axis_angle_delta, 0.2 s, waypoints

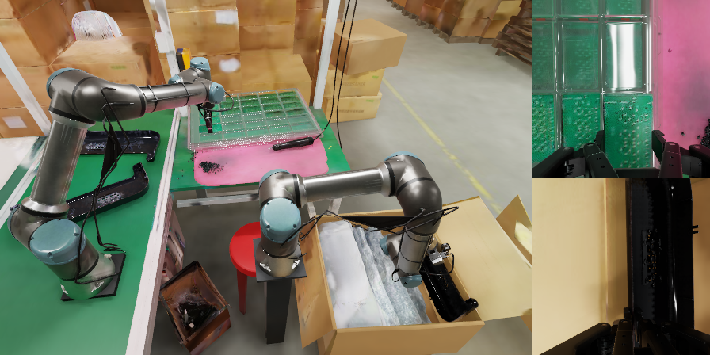R 82 -1062 500, -4 -64 -77, 5 76 -64, 7. L 669 -72 879, -1 0 -100, -100 -7 1, 59. Camera -503 -207 1670, 71 -8 -70, -11 -99 0

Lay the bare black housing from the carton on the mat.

right position: 0.0 0.8 11.9; rotation: 0.98 -0.21 0.04 0.9; gripper: 0.0
left position: 0.0 0.0 1.4; rotation: -0.64 -0.75 0.18 0.3; gripper: 1.9
